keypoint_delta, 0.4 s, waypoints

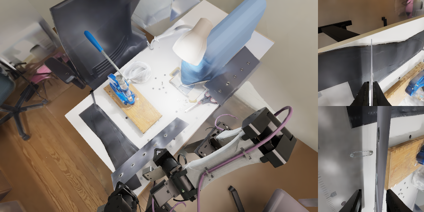R -3 662 8, -41 77 49, -51 -64 57, 25. L -160 665 -116, -43 76 49, -50 -65 58, 3. Camera 762, 0 95 31, 100 0 0

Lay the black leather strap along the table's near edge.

R497503500487486511513518483 L500500499502504498498498503
